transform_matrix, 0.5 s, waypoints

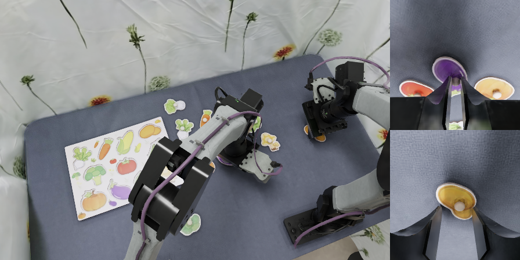R 233 -357 19, 26 1 -96, -2 -100 -1, 43. L 236 -74 27, -22 -14 -97, -52 85 -1, 12. Camera -13 106 822, 41 -13 -90, -31 -95 0
right matrix: 0.964 -0.021 0.265 0.233 -0.024 -1.000 0.006 -0.357 0.264 -0.012 -0.964 0.019; gripper: 0.043
left matrix: -0.825 -0.523 -0.216 0.236 -0.504 0.853 -0.140 -0.074 0.258 -0.007 -0.966 0.027; gripper: 0.012

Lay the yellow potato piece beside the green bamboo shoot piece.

right matrix: 0.962 -0.005 0.273 0.242 -0.004 -1.000 -0.003 -0.361 0.273 0.002 -0.962 0.022; gripper: 0.044
left matrix: -0.824 -0.515 -0.237 0.235 -0.496 0.857 -0.137 -0.076 0.274 0.005 -0.962 0.022; gripper: 0.000
